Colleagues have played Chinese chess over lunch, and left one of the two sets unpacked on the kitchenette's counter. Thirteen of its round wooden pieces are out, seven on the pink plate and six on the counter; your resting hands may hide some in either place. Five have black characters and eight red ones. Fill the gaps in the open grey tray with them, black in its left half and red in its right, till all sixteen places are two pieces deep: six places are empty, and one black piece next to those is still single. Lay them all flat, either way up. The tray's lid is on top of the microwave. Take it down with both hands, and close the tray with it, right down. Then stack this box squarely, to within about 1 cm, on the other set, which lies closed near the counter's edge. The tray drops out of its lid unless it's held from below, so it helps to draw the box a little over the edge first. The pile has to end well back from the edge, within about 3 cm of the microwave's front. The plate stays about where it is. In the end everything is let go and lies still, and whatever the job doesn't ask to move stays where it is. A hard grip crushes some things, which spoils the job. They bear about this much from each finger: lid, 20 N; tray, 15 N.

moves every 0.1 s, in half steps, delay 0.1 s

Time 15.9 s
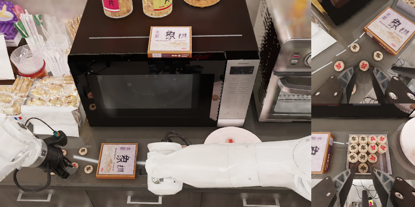C549 R499709362502591542600500496034e570624315 L427711372532591528568500426025e386621283

R502448500 L500438500
R535454512500490500504 L544444502
R569468525500478500500 L588462498
R598484537500476500500 L622482492
R606496537500474500500 L628496492
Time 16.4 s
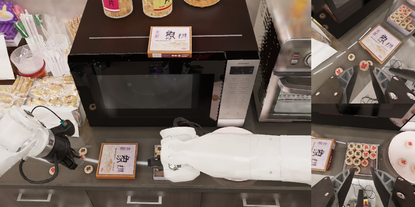C549 R507700365497591542600500508037e580619310 L438700372531590529569500427025e387618284

R612500537500472500500 L630504490
R612500535500472500500 L630500492
R612500537500474500500e571522445 L630500492
R612500539500476500500e560524449 L630500490
R612498541500476502500 L630500490
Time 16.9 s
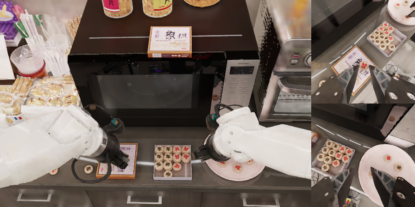C549 R532700374485591540593499536037e599620298 L471700371531591529568500427025e397616298

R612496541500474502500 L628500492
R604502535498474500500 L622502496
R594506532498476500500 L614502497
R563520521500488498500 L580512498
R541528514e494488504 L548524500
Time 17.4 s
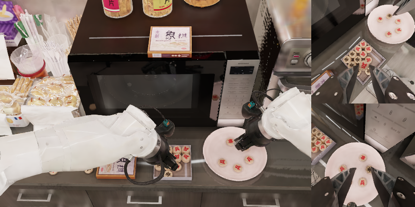C549 R555701383475591534581500558037e606622291 L502700369532591528568500426025e415615313

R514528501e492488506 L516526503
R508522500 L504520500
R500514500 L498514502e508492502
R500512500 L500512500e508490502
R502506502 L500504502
